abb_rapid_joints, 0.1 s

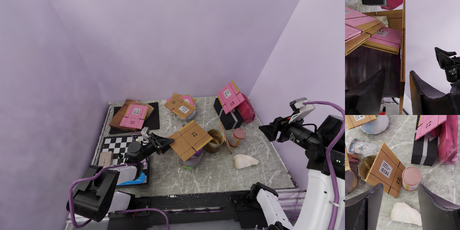R joints -31 46 73 -55 -44 -21, 220 -313 347, 90 26 -34, 28 -96 0, 48. L joints -17 81 15 65 38 -88, 264 83 173, 57 -82 -2, 0 -2 100, 34. Camera -82 72 826, 63 -1 -78, -5 -100 -3
T_ROB_R: MoveAbsJ [-31.3,45.9,72.6,-55.2,-44.0,-20.5], vmax, fine, tool0;
T_ROB_R: g_MoveTo 47.6;
T_ROB_L: MoveAbsJ [-16.9,81.3,14.5,64.5,38.0,-88.1], vmax, fine, tool0;
T_ROB_L: g_MoveTo 34.5;

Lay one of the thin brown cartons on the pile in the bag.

T_ROB_R: g_MoveTo 47.7;
T_ROB_L: MoveAbsJ [-16.9,80.7,15.7,63.9,38.1,-87.8], vmax, fine, tool0;
T_ROB_L: g_MoveTo 33.6;
